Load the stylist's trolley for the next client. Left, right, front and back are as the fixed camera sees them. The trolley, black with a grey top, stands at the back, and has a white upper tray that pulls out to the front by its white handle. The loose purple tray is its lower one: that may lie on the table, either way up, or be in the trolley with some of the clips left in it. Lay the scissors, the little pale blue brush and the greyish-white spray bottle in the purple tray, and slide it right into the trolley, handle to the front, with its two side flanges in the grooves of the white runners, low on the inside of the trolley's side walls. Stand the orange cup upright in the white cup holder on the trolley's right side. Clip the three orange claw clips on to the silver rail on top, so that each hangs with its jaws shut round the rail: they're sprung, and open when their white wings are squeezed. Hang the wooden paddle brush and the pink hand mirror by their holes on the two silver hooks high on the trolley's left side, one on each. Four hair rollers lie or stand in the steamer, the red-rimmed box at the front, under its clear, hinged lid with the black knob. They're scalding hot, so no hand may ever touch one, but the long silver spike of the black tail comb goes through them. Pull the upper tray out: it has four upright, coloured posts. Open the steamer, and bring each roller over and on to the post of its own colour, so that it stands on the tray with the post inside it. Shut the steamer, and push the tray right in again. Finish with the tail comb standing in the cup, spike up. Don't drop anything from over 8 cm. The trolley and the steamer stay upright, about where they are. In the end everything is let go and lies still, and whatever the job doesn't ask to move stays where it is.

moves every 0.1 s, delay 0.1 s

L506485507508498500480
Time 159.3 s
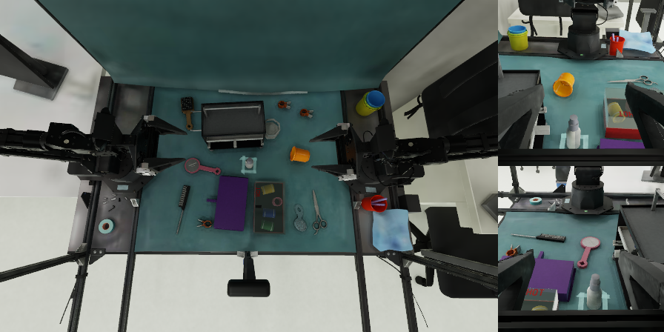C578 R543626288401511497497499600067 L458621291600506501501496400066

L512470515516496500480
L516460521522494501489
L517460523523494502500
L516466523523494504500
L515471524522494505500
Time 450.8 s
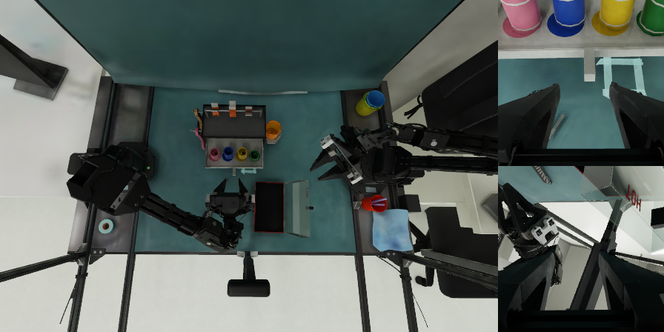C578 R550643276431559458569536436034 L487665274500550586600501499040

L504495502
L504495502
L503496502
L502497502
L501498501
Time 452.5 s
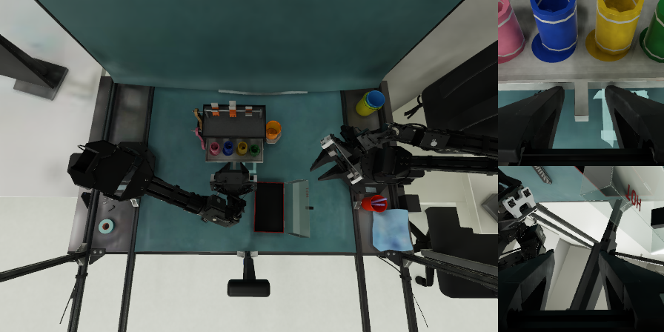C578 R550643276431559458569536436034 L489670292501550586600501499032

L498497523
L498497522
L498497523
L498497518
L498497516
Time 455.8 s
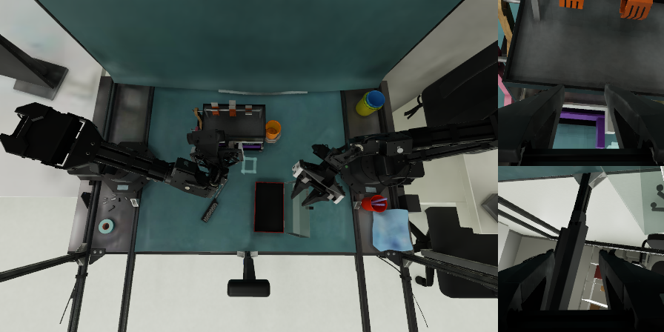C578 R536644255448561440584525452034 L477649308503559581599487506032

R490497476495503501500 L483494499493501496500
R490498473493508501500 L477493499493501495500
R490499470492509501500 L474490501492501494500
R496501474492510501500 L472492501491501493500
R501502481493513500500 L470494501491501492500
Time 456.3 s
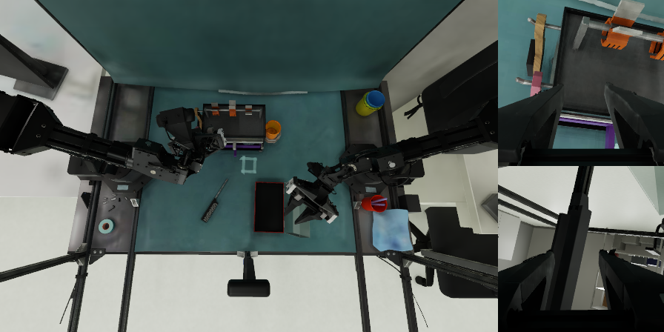C578 R530644243443556439580521444034 L466640312508566575597476510032

R504504486494512499500 L473497500492501494500
R507504487494513498500 L472501499492501494500
R507503490494515498500 L470503499491501493500
R507502491495513498500 L475504498492502494500
R508501492495513498500 L474507498492502493500
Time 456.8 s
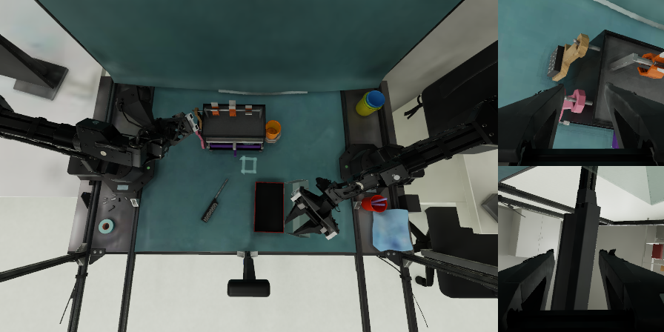C578 R531646237433552448567513427034 L450635316517572567592463516032

R510502494495515498500 L471510497491502492500
R509502495496512498500 L478509496493502494500
R512501497497513498500 L478513496493502494500
R514502501497516496500 L474517495492503493500
R513502500498512497500 L482515495493503495500
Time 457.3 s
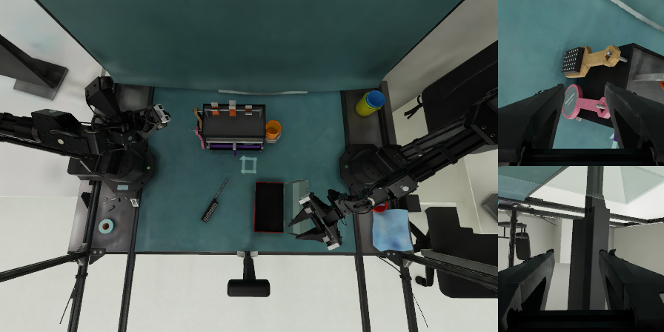C578 R534648235425553461549505413034 L435635317529575560584451521032

R516503503498513496500 L496512494496503500500
R520503508498516495500 L505509493499503503500
R528504513498519494500 L508509492499504504500
R532505516498520493500 L509508492499504504500
R535506521500518493500 L509508493499504504500
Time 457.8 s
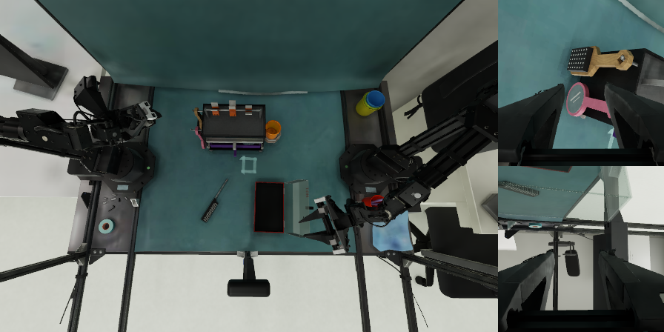C578 R542651237422559479526499403034 L430636318533575557581446524032

R534506523501516493500 L509509492500504505500
R529505521501513494500 L508506494500503503500
R524504518500509496500 L505504495500502502500
R520503516500506497500 L503502498
R517502514501505497500 L501501499
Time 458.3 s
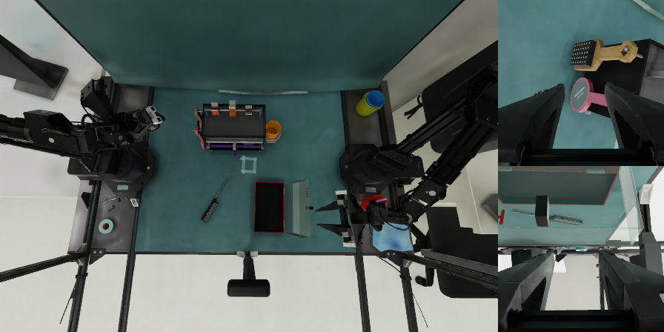C578 R554653245426567495505499400034 L432639316532576556583449522032

R514502512501504498500
R512502510501503499500
R510501507500502499500
R508501506
R508501506500501499500
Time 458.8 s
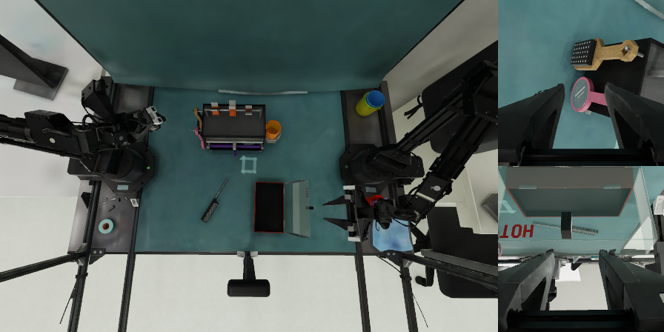C578 R560654250429570500499499400034 L432639316532577556583449522032

R508502507501502499500
R507501506
R505501505
R503500502
hold
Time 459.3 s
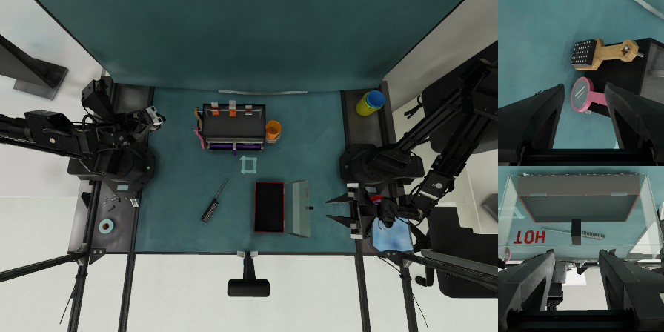C578 R562655251430571502497500400034 L432639316532577556583449522032

hold
hold
hold
hold
hold
R491508501
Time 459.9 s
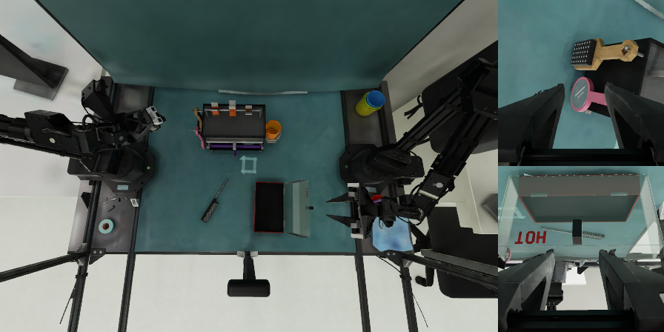C578 R563655252430571502497500400034 L432639316532577556583449522032

R484515501
R481519503
R487513503
R490511502
R490511501
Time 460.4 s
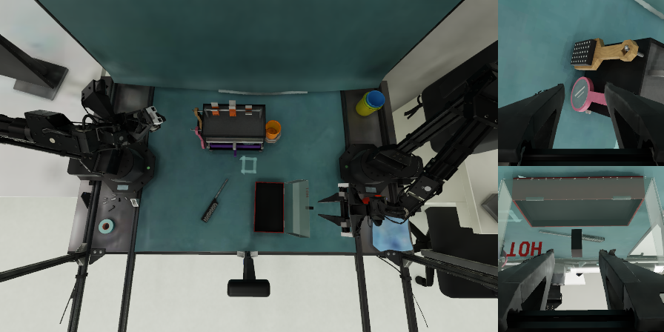C578 R558660252429571502497500400034 L432639316532577556583449522032

R489510503
R491509503
R492508503
R493508502
R493507502
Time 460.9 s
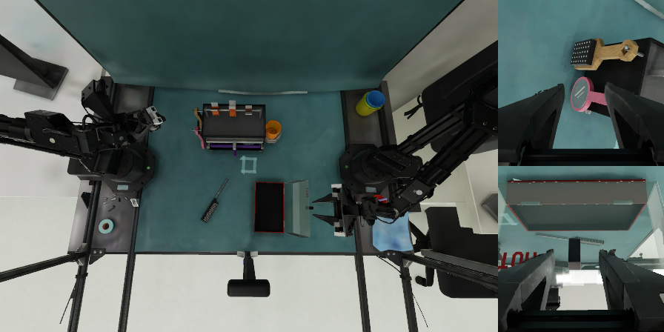C578 R554663252429571501498500400034 L432639316532577556583449522032

R493507503
R495505503
R497504503
R498502502
R499502503
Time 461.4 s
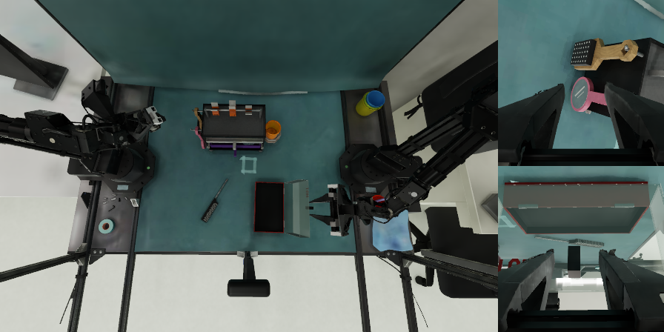C578 R552665252429570501498500400034 L432639316532576556583449522032

R499501503
R499501503
R499501502
hold
hold
hold
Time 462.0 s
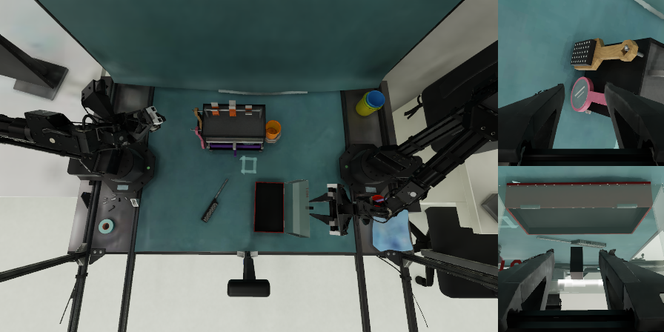C578 R552665252429571502497500400034 L432639316532576556583449522032

hold
R500500500500500500495
R500500500500500500495
R500500500500500500494
R500500500500500500494
R500500500500500500494
R500500500500500500494
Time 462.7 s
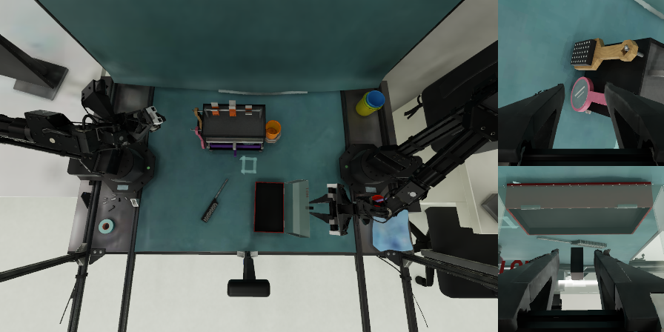C578 R552665252429571502497500400026 L432639316532576556583449522032

R500500500500500500494
R500500500500500500494
R500500500500500500494
R500500500500500500494
R500500500500500500494
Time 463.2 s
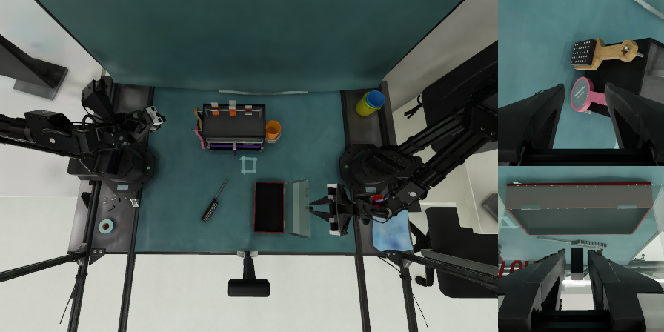C578 R552665252429571502497500400015 L432639316532576556583449522032

R500500500500500500495
R500500500500500500495
R500500500500500500495
R500500500500500500495
R500500500500500500495
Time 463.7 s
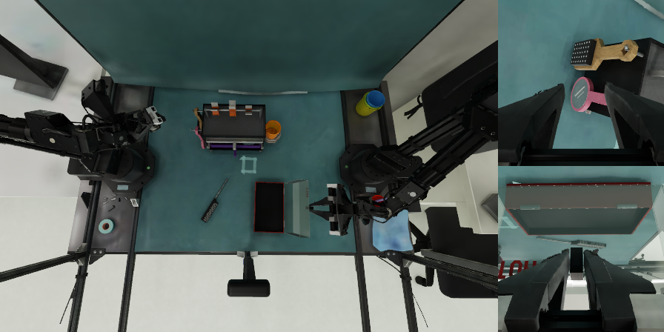C578 R552665252429571502497500400010 L432639316532576556583449522032

R488493501500500494507
R475484501500500489500
R463482502498502487500
R459483501497503487500
R469488500497503490500
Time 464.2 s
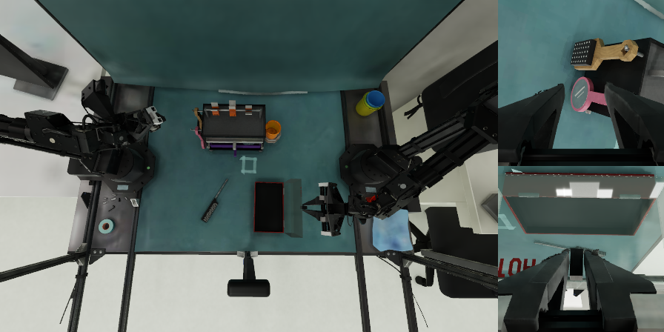C578 R544661253439579502499502400010 L432639316532576556583449522032

R469493500497502490500
R464496500498501488500
R469497500498502491500
R468502500498502490500
R465506500498501488500
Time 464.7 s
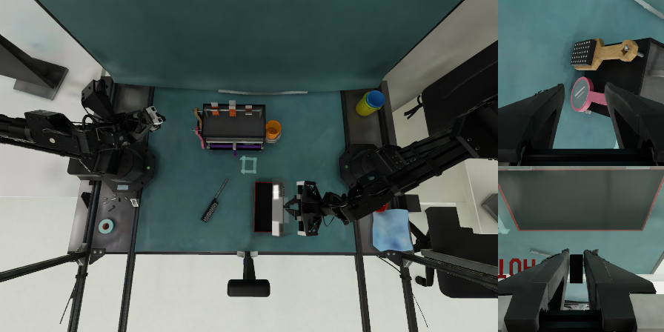C578 R531660253454589502498501400010 L432639316532576556583449522032

R470504500498501491500
R473508500498501491500
R473510500499500491500
R474510500498500491500
R483504499498500495500
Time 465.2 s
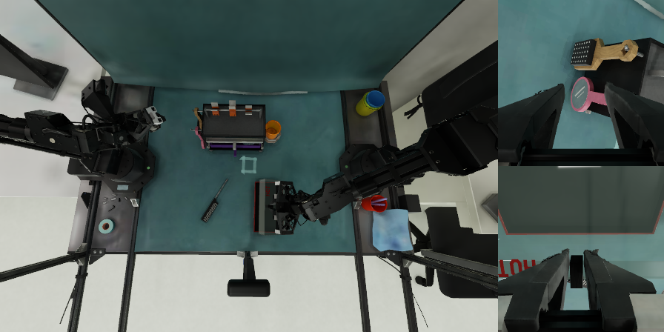C578 R519666253470595501498501400010 L432639316532576556583449522032

R487503500499501497500
R487504500499501497500
R488504500499500497500
R489502500499500498500
R490499500499500499500
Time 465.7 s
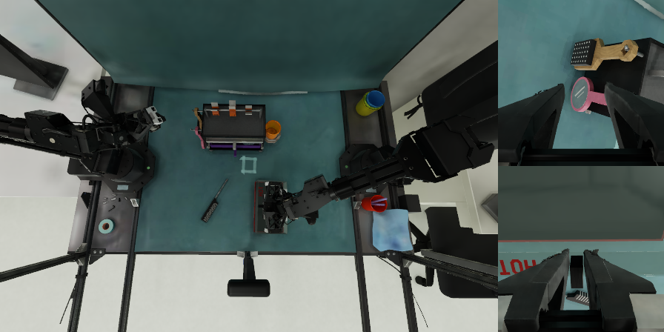C578 R514672253478598501497501400010 L432639316532576556583449522032

R491499500499500498500
R491498499
R490497500499501499500
R491497500
R492494500
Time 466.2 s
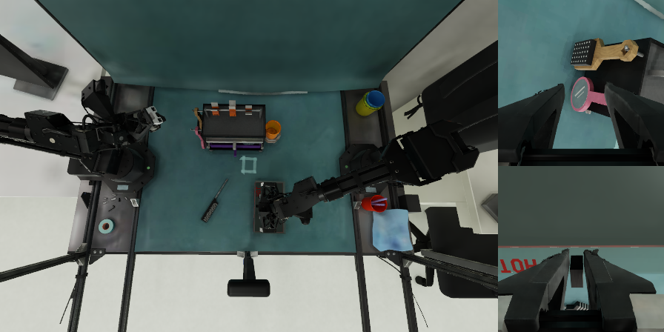C578 R512675253484599502497501400010 L432639316532576556583449522032

R493493500
R493493500
R493493500498500503500
R494494500
R493493500498500503500
R493493500499500503500
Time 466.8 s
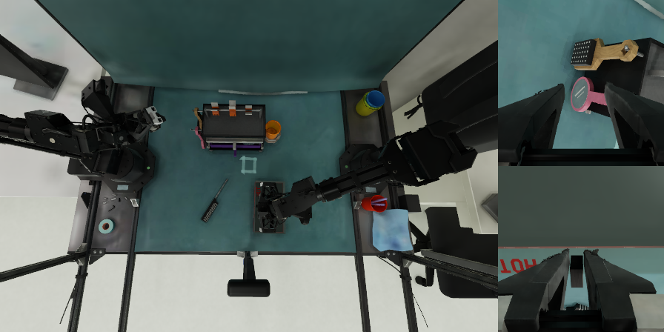C578 R512675253485599501497501400010 L432639316532576556583449522032

R493493500499500503500
R493493500499500503540
R493493500499500503540
R494493500499500502529
R497493497499500502509
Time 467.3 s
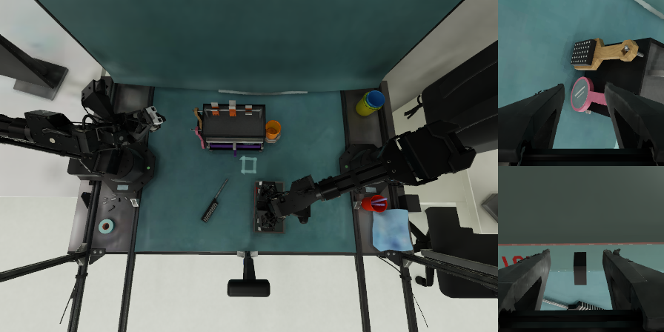C578 R511675254484599501497501400045 L432639316532576556583449522032

R498494497
R499495498
R499495498
R500496499
R501478500500500503500
R504459500501499504500
R498459500504498512500
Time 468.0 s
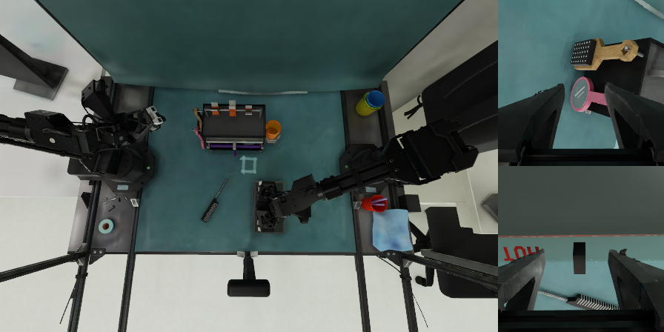C578 R511671254482598501497500400050 L432639316532576556583449522032

R494470500507497517500
R491482500507495520500
R490488501508494520500
R487490503507493521500
R487492503506492521500
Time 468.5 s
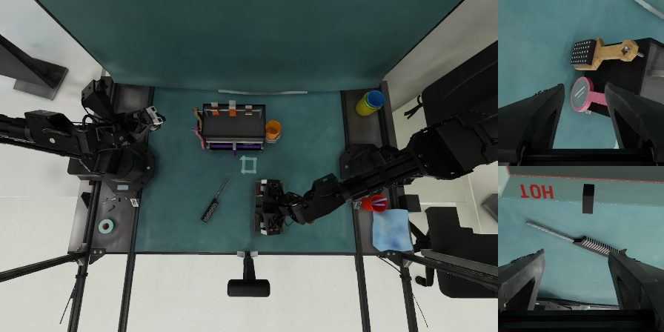C578 R506659255456589508500509400050 L432639316532576556583449522032

R486493503505490521500
R486493502504488520500
R485494502503486519500
R484495503502486519500
R481498506500484517500
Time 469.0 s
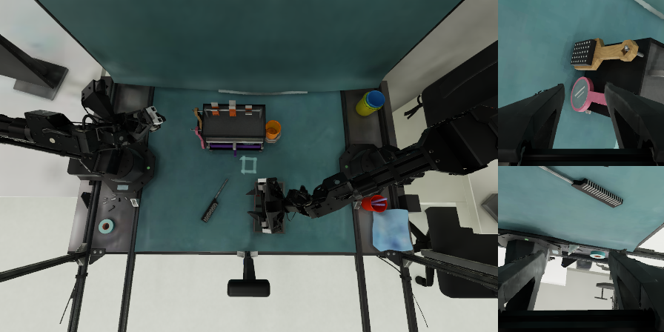C578 R499654256429570503511515402050 L432639316532576556583449522032

R480501505500481515500
R480506506499480510500
R481512505499478506500
R482518504498478501500
R488518503498485498500
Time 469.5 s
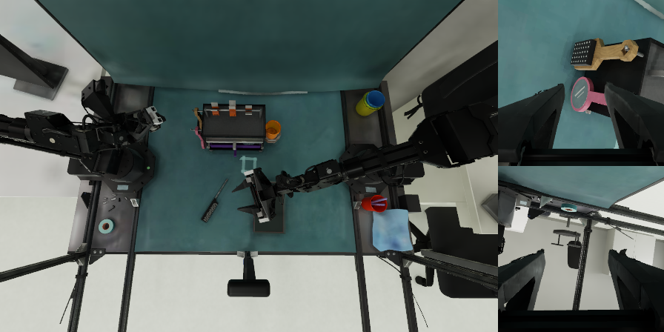C578 R490652258419554479534515407050 L432639316532576556583449522032

R487517502498484496500
R484520501500480494500
R482523503500478491500
R482526507503479489500
R483526506504480488500
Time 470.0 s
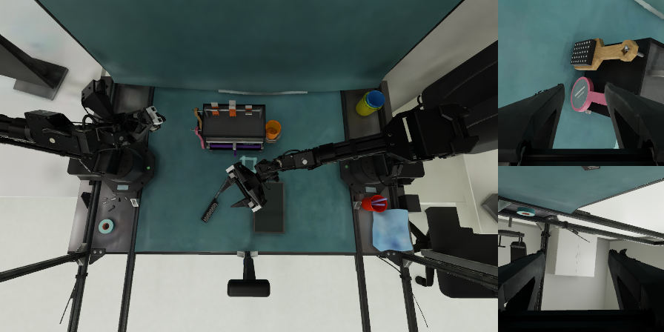C578 R482658259432558456559509420050 L432639316532576556583449522032

R485529505506481487500
R486529504508481486500
R487528505510484487500
R489523505510488489500
R491520504508491491500
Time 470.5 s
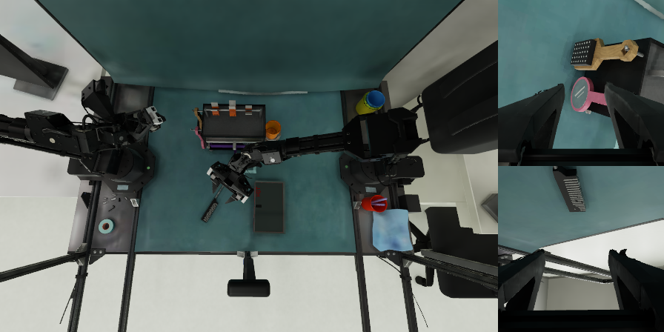C578 R476668260458574448580503440050 L432639316532576556583449522032

R495514503505494494500
R497511502504496495500
R496510501505497495500
R496511502505497495500
R496510501505497496500
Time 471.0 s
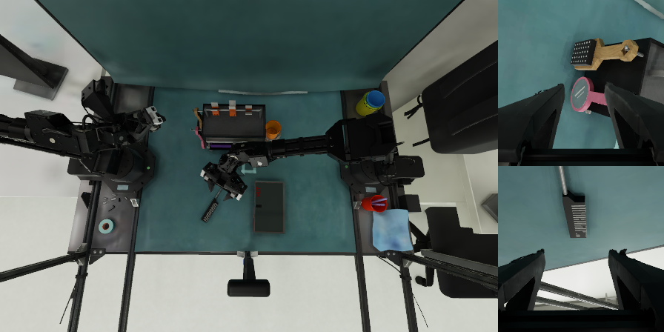C578 R473673262468582452585501447050 L432639316532576556583449522032

R497510499505497496500
R497510497505496496500
R498509496503497496500
R499505496502498498500
R500504496
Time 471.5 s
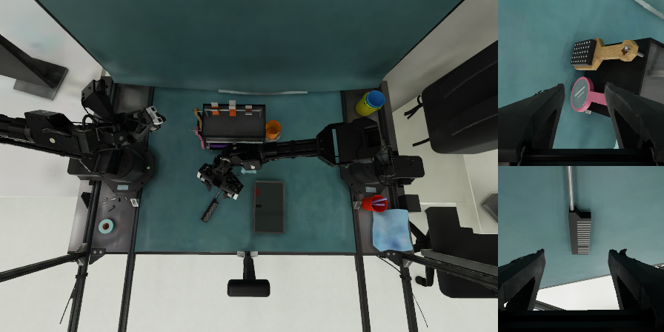C578 R472677263475586456587500450050 L432639316532576556583449522032

R500502496
R501503496
R501502496
R501502496
R501502497
R501501497
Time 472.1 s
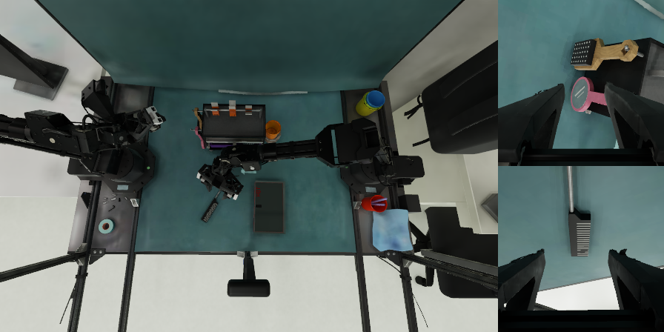C578 R472677263475587457587500451050 L432639316532576556583449522032

hold
hold
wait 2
R497510495
R494520489
R492525486
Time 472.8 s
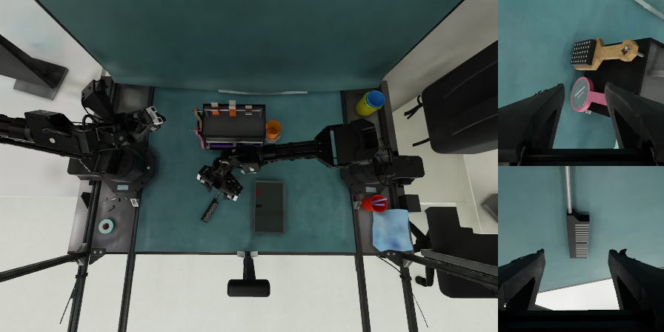C578 R471679262475587457587500451050 L432639316532576556583449522032

R492522486
R493517489
R495509495
R496507496
R496506496
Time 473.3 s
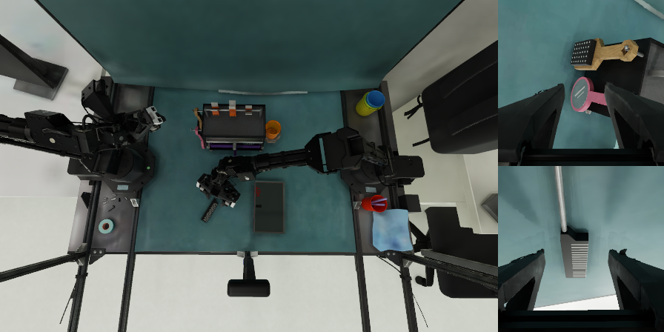C578 R469688257476587457587500451050 L432639316532576556583449522032

R496506496
R496506496
R496506496
R496506496
R496506495499501500500
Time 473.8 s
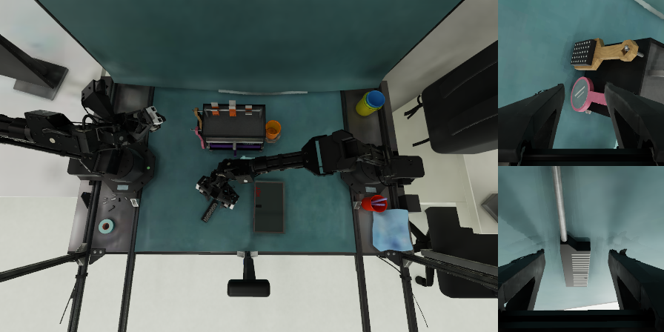C578 R468691255476587457587500451050 L432639316532576556583449522032

R497502496
R498499498
R498498500
R498498501
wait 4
R499499501
hold
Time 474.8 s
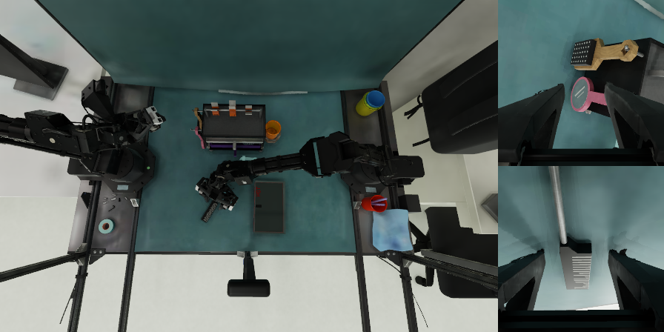C578 R467692254476586456587499450050 L432639316532576556583449522032

hold
R500500500500500500460
R501500500500500500460
R500500501501500500464
R501500500501500500478
R501500501500500500478
